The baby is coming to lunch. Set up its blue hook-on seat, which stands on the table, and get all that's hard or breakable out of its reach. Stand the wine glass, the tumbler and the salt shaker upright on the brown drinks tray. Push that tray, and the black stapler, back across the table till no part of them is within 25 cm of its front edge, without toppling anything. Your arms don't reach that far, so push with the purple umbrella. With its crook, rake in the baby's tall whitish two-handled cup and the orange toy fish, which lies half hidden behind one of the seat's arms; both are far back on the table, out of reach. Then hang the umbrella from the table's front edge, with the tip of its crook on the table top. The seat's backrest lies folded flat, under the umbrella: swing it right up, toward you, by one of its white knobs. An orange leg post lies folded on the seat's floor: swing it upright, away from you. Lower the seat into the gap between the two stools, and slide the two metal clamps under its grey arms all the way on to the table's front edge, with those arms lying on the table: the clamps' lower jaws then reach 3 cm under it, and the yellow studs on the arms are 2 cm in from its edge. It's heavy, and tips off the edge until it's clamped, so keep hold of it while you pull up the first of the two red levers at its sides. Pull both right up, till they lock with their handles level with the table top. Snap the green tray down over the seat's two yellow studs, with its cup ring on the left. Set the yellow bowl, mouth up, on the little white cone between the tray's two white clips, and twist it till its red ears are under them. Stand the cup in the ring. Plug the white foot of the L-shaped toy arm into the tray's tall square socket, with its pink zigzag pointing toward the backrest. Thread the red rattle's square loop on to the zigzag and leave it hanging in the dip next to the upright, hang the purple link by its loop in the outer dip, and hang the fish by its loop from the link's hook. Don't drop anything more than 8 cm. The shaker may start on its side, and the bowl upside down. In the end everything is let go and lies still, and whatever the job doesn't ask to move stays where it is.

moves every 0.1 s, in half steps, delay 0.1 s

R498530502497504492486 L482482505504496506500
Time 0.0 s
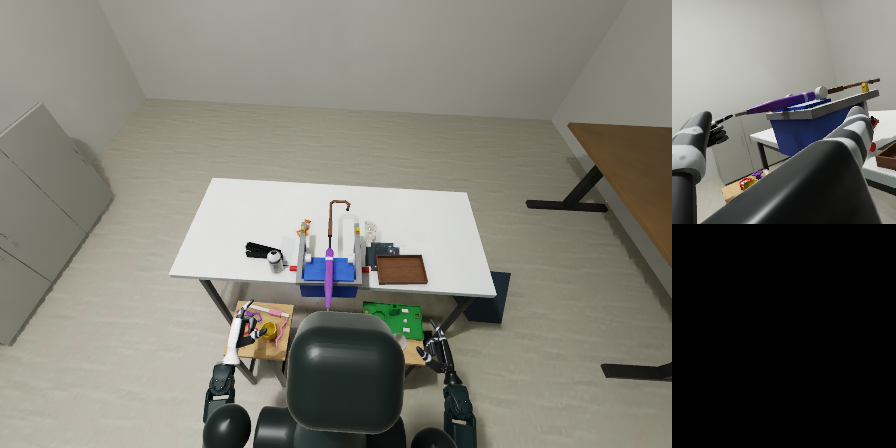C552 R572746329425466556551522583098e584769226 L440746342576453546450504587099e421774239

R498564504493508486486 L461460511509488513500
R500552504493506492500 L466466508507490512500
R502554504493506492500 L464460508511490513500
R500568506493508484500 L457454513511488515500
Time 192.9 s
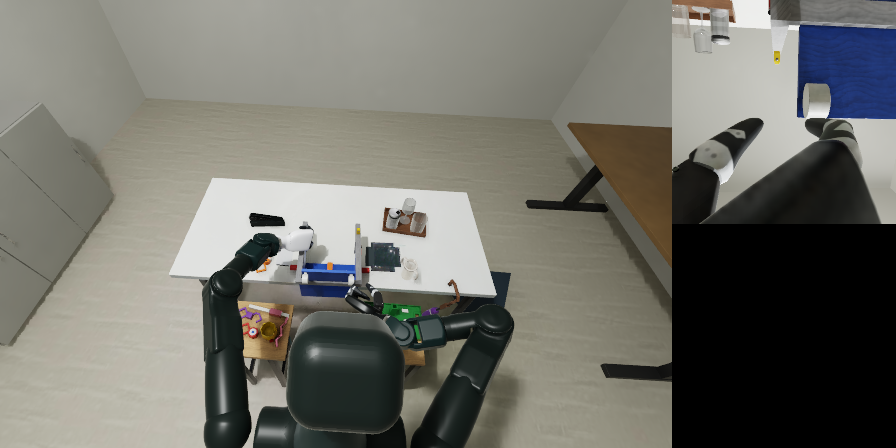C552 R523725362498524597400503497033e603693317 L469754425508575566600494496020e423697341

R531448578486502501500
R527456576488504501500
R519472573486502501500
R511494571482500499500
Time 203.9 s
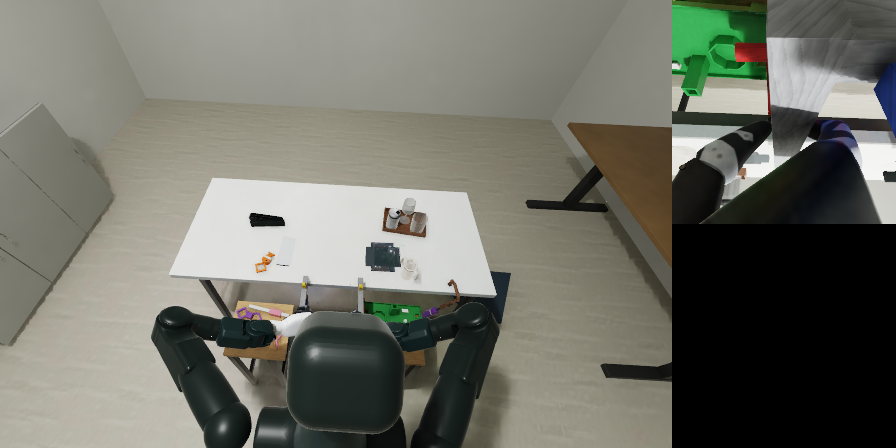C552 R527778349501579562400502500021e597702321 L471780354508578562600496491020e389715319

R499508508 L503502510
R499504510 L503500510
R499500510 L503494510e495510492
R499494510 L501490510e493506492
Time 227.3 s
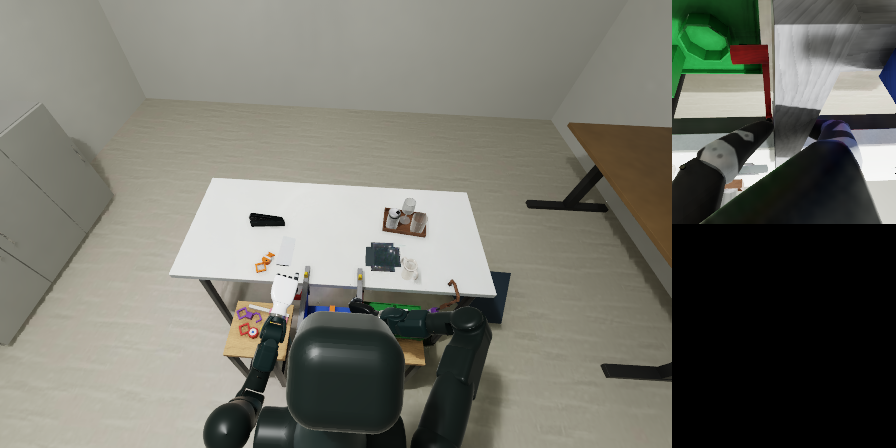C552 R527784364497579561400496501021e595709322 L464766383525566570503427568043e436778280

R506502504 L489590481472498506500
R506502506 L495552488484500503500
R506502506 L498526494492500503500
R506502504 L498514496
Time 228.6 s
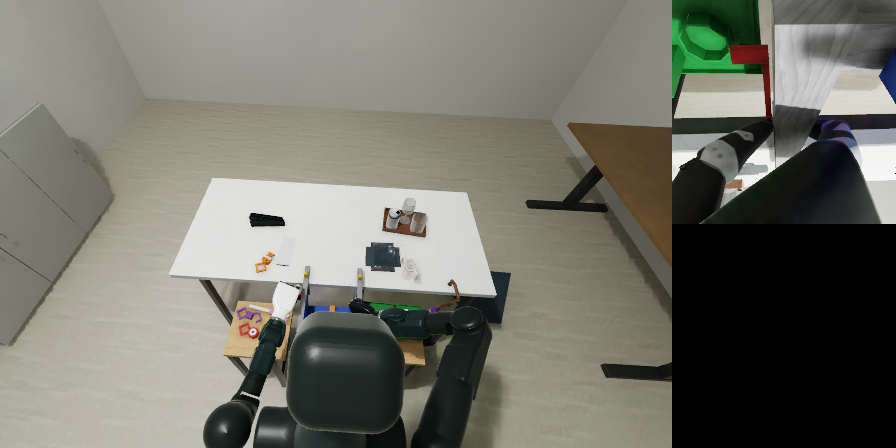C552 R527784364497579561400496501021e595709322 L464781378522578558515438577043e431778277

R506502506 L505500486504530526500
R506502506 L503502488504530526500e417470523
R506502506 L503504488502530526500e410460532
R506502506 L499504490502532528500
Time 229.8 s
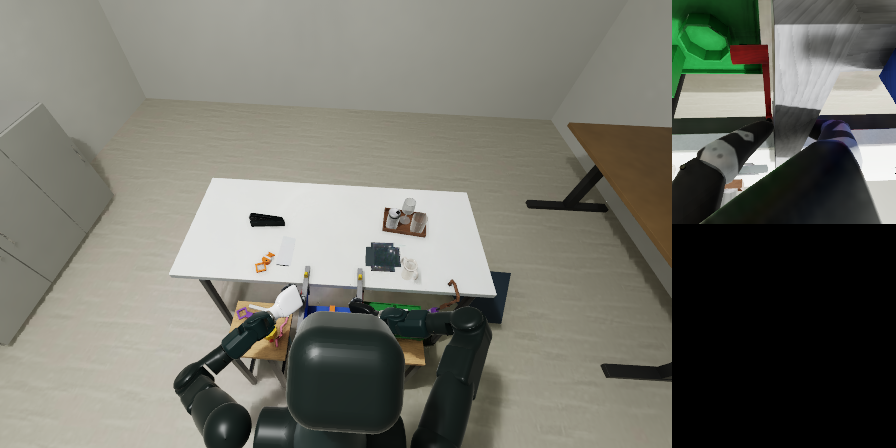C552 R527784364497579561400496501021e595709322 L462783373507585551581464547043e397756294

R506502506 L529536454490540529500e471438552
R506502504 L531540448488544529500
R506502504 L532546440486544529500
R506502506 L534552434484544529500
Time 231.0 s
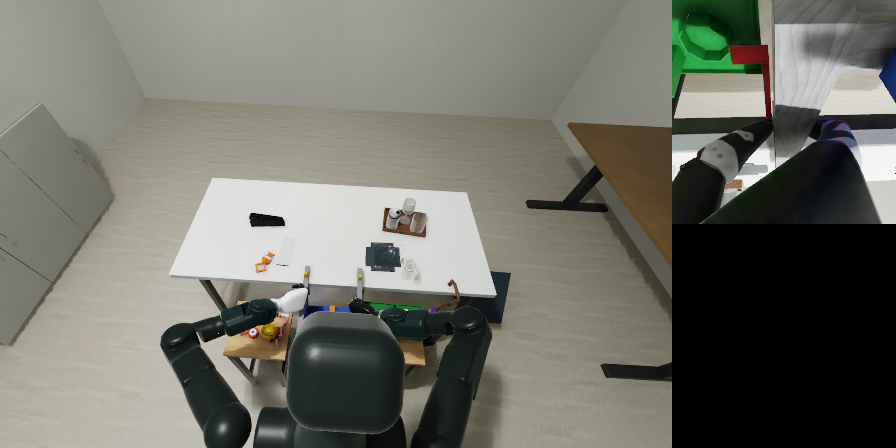C552 R527784364497579561400496501021e595709322 L463781375493581558599500511040e391730314

R506502506 L542608409472520506500
R506502504 L542608409470518504500
R506502504 L542608409470518504500e529514520
R506502506 L542608409470518504500e530508524
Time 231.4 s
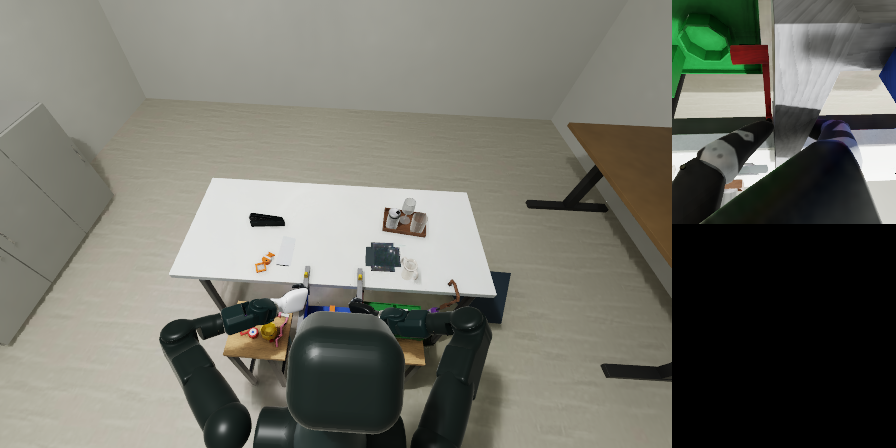C552 R527784364497579561400496501021e595709322 L463781375494581558599500511040e390727316

R506502506 L540608411470520508500
R506500506 L542608411472520508500
R506502504 L542608409470518506500
R506502504 L540608409470516506500e533524520
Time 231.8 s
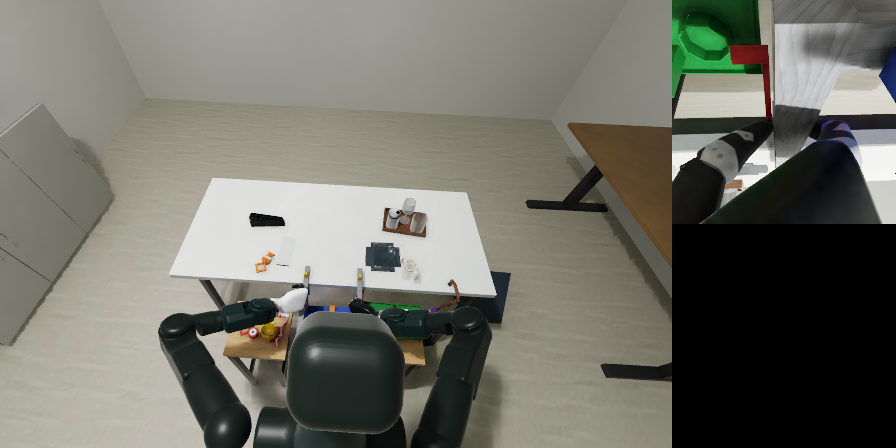C552 R527784364497579561400496501021e595709322 L463780375494581558599500510040e391722318

R506502506 L542608409470516506500e535520522
R506502506 L542608411472518508500
R506502504 L542608411472518506500
R506502504 L542608411472518506500
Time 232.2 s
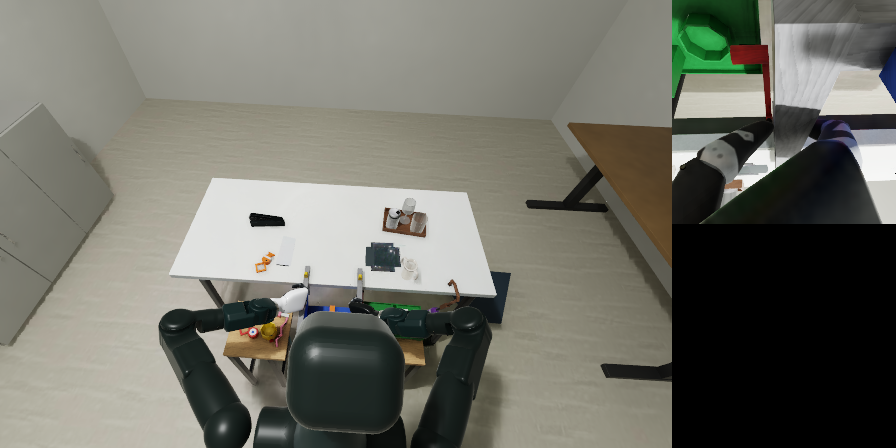C552 R527784364497579561400496501021e595709322 L463780375493581558599500511040e391719320

R506502506 L542608409472518506500
R506502506 L542608409472518506500e535536516
R506502504 L500500500500500500500
R506502504
R506502504 L503502490
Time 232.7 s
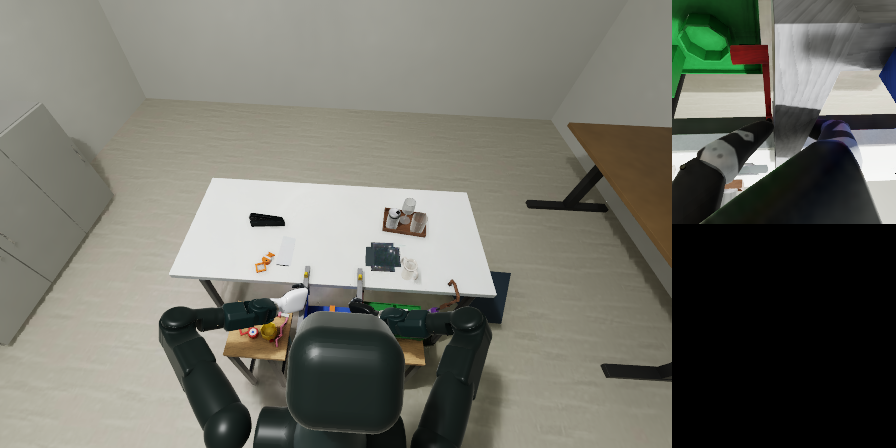C552 R527784364497579561400496501021e595709321 L463780375494581558599500511040e391717321

R506502506 L503502490
R506502504 L503502490
R506502504 L503504490e498510494
R506502506 L505504490e498512494
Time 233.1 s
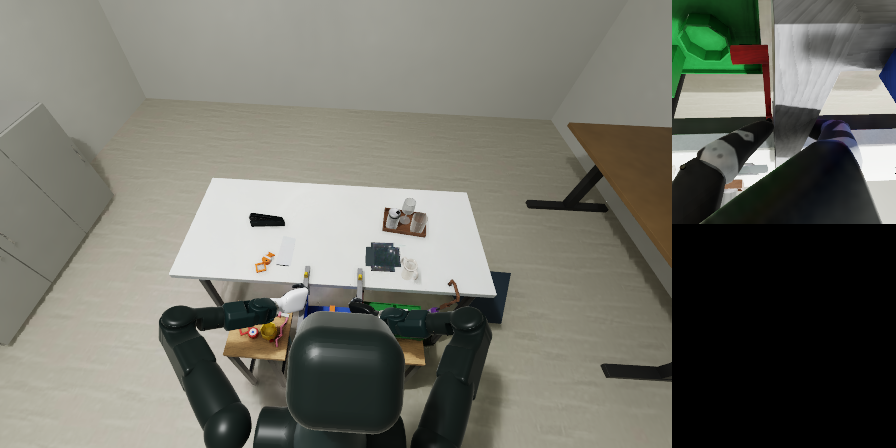C552 R527784364497579561400496501021e595709321 L463780374493582557599501511040e392716321

R506502504 L505504492
R506502504 L503504492
R506502506 L504504494
R506502504 L502486496500502500460
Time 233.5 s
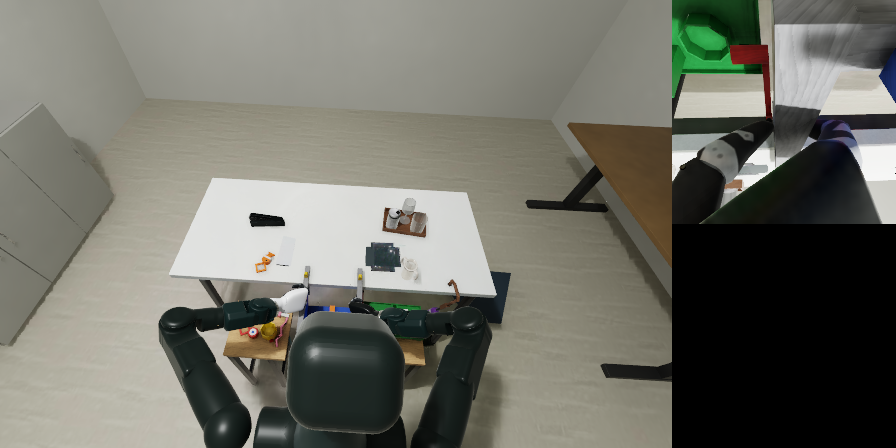C552 R527784364497579561400496501021e595709321 L463780374493582557599501511040e391717320

R506502504 L500470496500500500460
R506502506 L500458504502498498495
R506502504 L497452514
R506502504 L499464514
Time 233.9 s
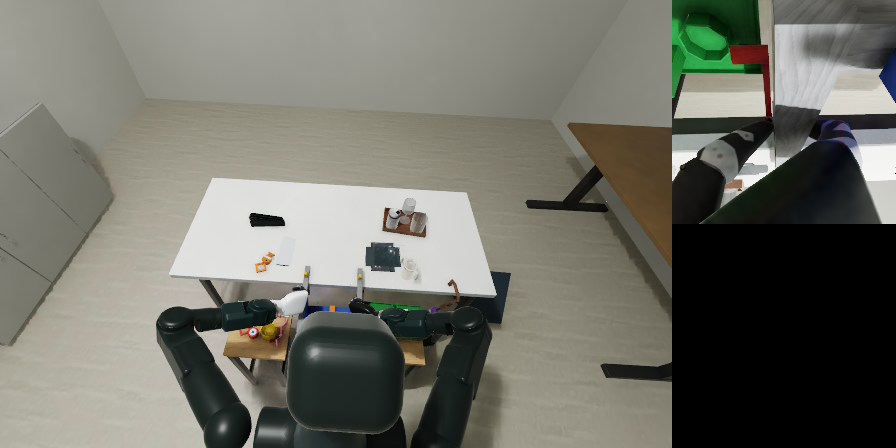C552 R527784364497579561400496501021e595709321 L463779371494584554600502509000e390716320

R506502506 L499476516e500480506
R506502506 L499486512e502484506
R506502504 L499486512
R506502504 L499488512
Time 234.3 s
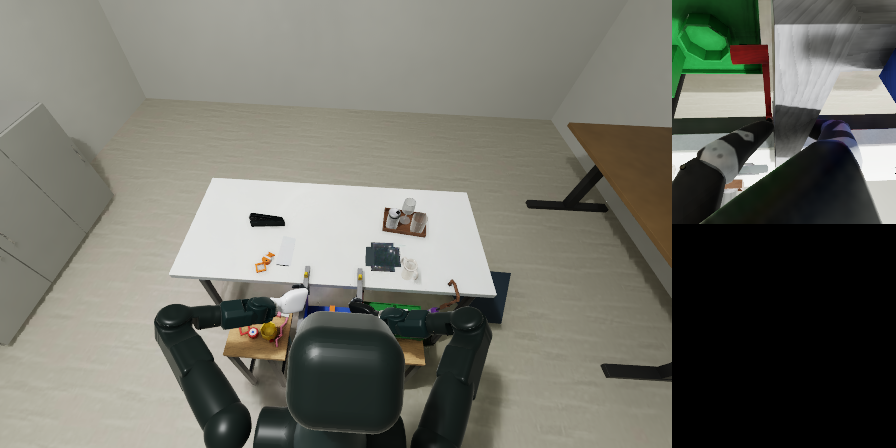C552 R527784364497579561400496501021e595709321 L463776371494583555600502509000e390713321

R506502504 L501488512
R506502504 L499490510
R506502506 L500494506
R506502504 L500496504
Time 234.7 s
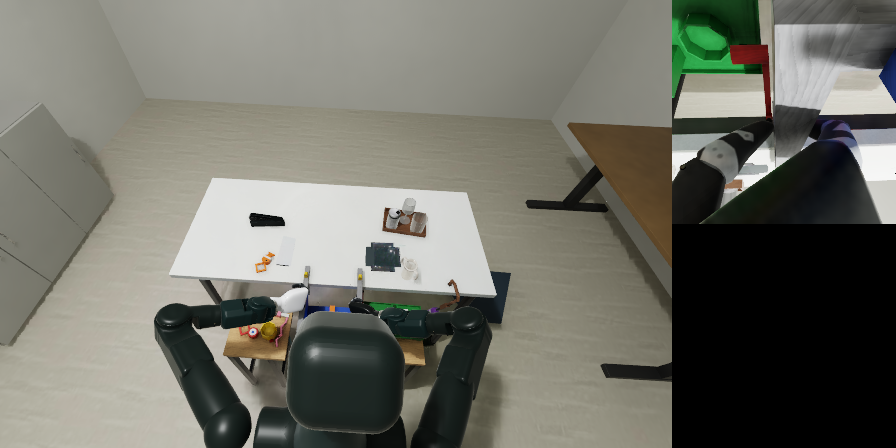C552 R527784364497579561400496501021e595709321 L463775372494583555600501509000e390712321

R506502504 L500498502
R506502504
R506502506
R506502506
R506502504 L507506488494508498540
R506502504 L515512477488514495540
R506502506 L514512475486514493522
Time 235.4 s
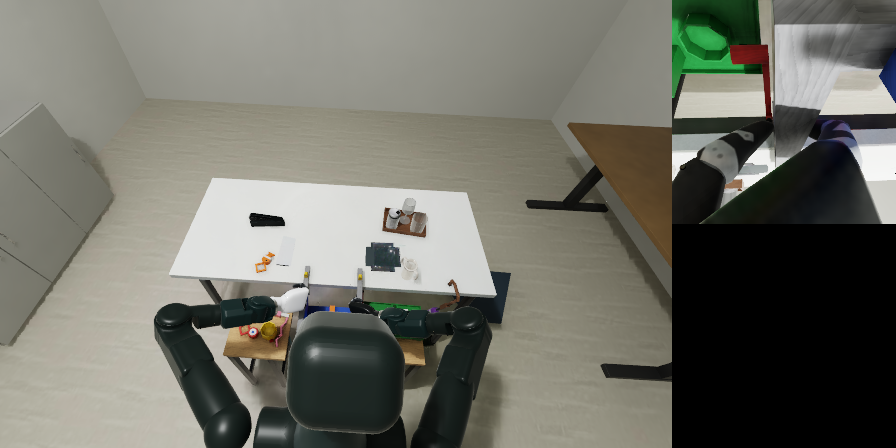C552 R527784364497579561400496501021e595709321 L465775371498584554600499506023e390712321

R506502504 L511512477488512495505
R506502506 L511508481490512495500
R506502504 L509508483492510497500e505484508
R506502504 L503508490494504498500e505482508
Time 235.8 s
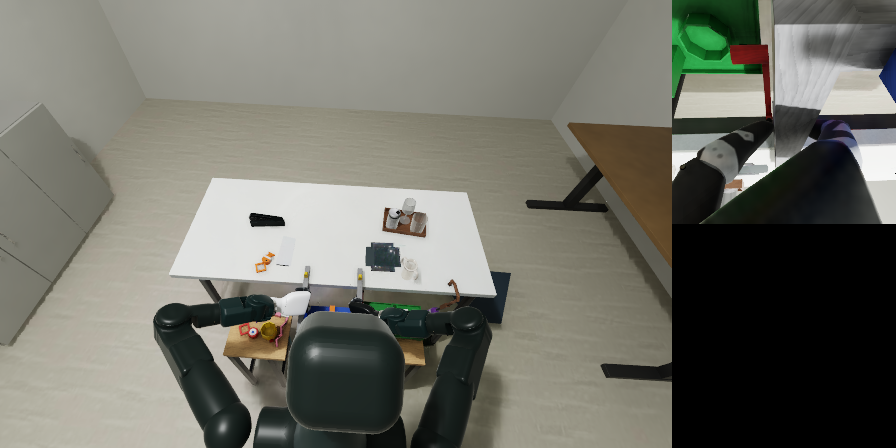C552 R527784364497579561400496501021e595709321 L468776366507588546600494497035e390712321

R506502504 L503504492496504498500
R506502506 L507504491496506498500
R506502504 L507506489494506498500
R506502504 L507506489494506498500
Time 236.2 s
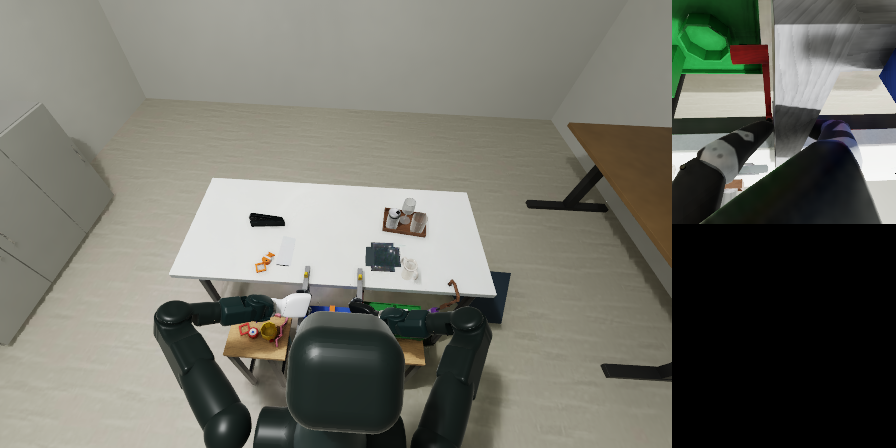C552 R527784364497579561400496501021e595709321 L469777364510590543600492494035e391710322

R506502506 L505504492496506498500
R506502504 L504506496e507490508
R506502504 L500506498e504490506
R506502504
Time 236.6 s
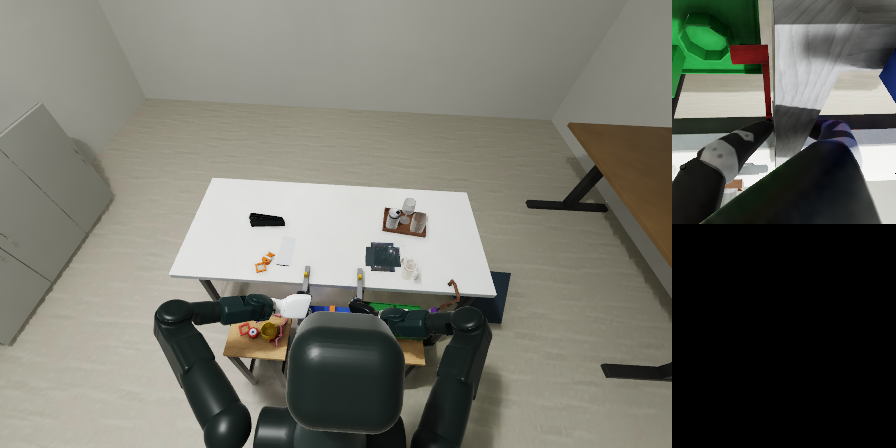C552 R527784364497579561400496501021e595709321 L470778363511591541599491492035e391709322

R506502504
R506502504
R506502504
R506502504
R506502506
R506502504
R506502504
R506502504
R506502504
R506502504
R506502504 L502512500
R506502506 L502524500
R506502506 L502528500
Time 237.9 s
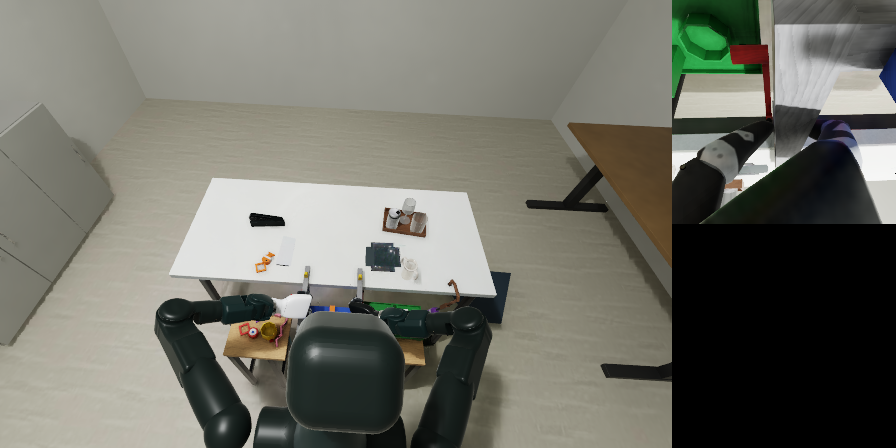C552 R527784364497579561400496501021e595709321 L471779364512590541599491491035e392709323

R506502504 L500524496
R506502504 L500520496
R506502504 L500518498
R506502504 L498520498
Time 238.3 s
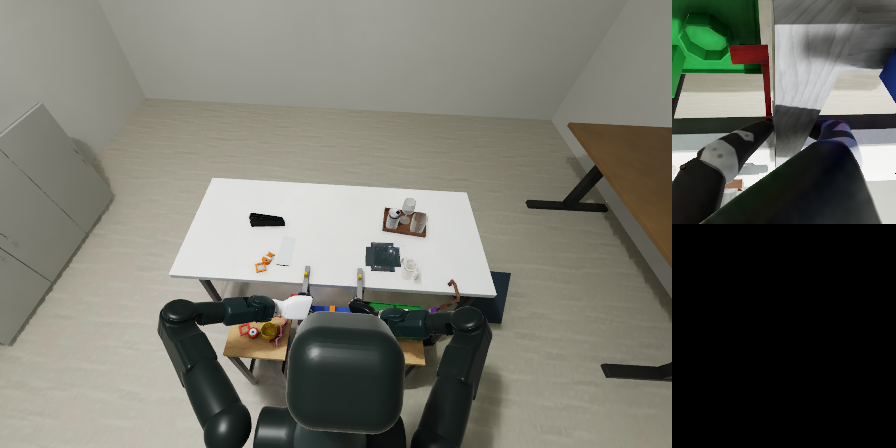C552 R527784364497579561400496501021e595709321 L471782364512590541599491491035e393711323

R506502504 L498520498
R506502506 L500520498
R506502504 L500514498
R506502504 L500508498500500500463
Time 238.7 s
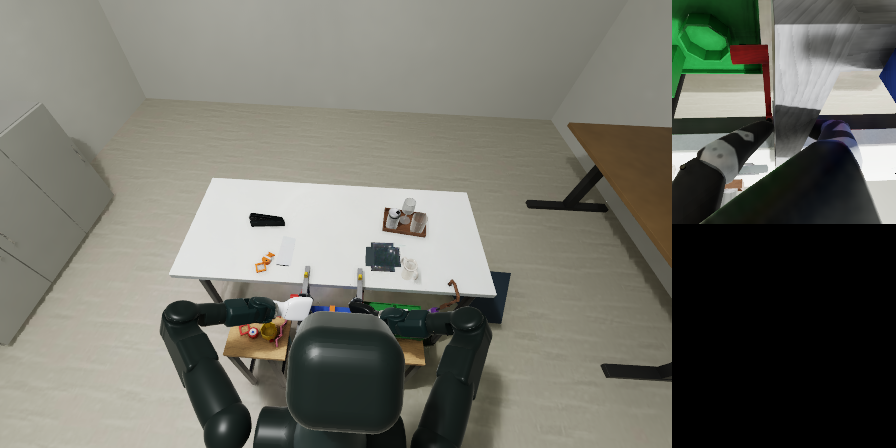C552 R527784364497579561400496501021e595709321 L471785364512590541599491491035e393713323

R506502506 L498504498500500500463
R506502504 L500502498500500498487
R506502504 L500502498500500498486
R506502506 L500502498500500500486
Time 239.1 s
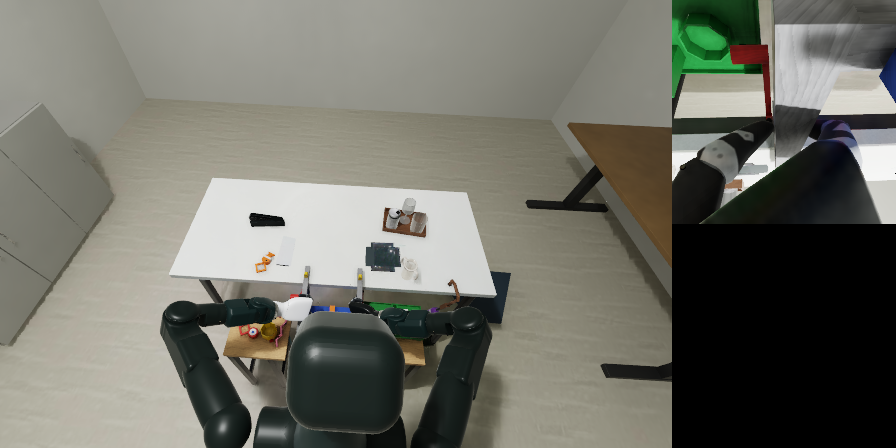C552 R527784364497579561400496501021e595709321 L471786364511590541599491491020e394714323

R506502506
R506502504
R506502504
R506502506
R506502504
R506502504
R506502504
R506502506
R506502506
R506502504
R506502504
R506502504
R506502504
R506500500 L500494504
R504500496500500500490 L501488508
R504500498500500500531 L501488508
R504500498500500500531 L500492506
R506502496498500500518 L500494504
R502532464488494495505 L500494504
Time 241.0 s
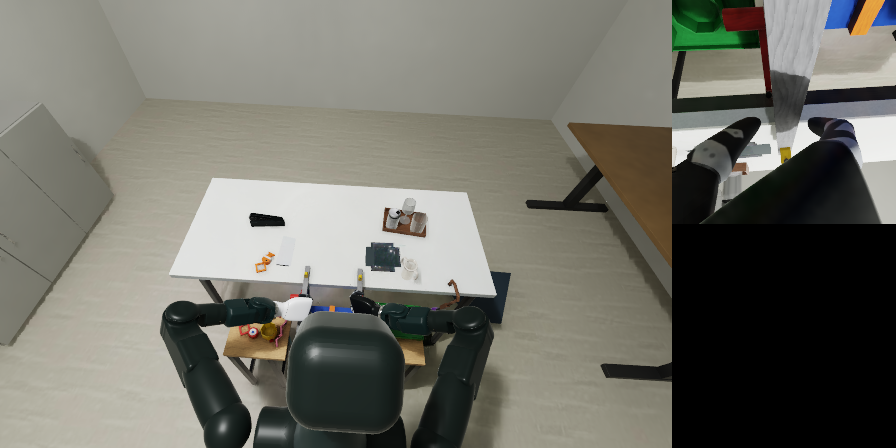C552 R528778371497574567400493504039e596708321 L471786364511591541599492491020e394713323

R497544452486492495500 L500496502
R496532464490494497500
R497520478492496499500
R497482488
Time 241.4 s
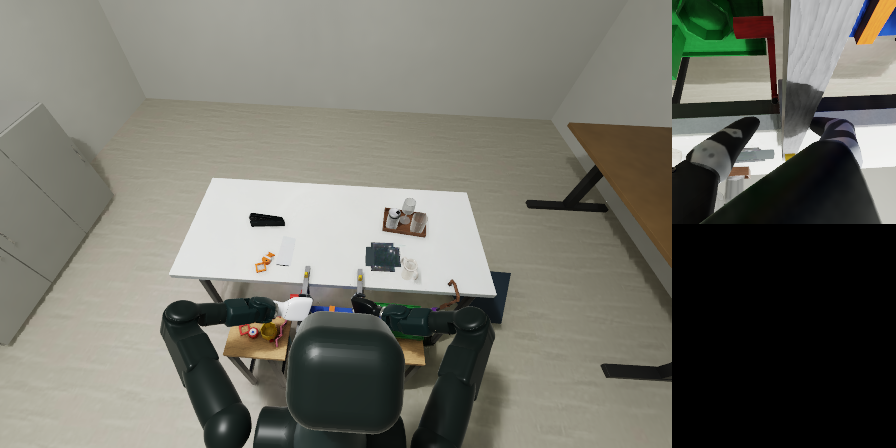C552 R529781368498577564400495503040e597707321 L470786364511591540599492491020e394713324

R500448494
R511436507503508508500
R524434525507518516500
R536460524505526522500
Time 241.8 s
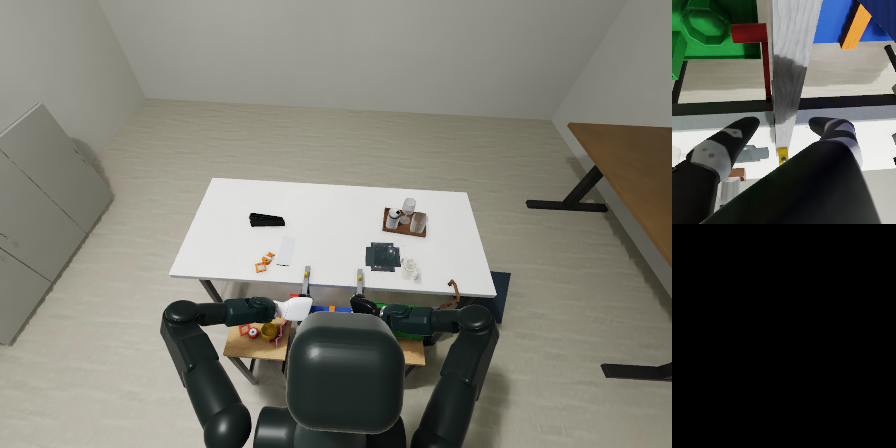C552 R528774365495579562400491503040e598704320 L470786364511591540599492491020e394713324

R539480521504528526500
R539502513502530528500
R539512511500530528500e537560457
R536524506496530528500e531572456
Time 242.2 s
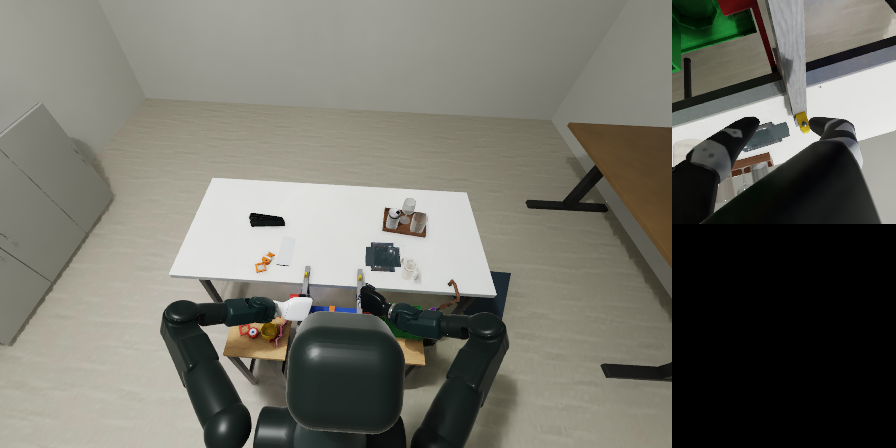C552 R533768371492574567406472520040e604707315 L470786364511591540599492491020e394713324

R540542499492532527500
R536556494490532525500
R526552494490530527500
R520548497490530529500e503588454
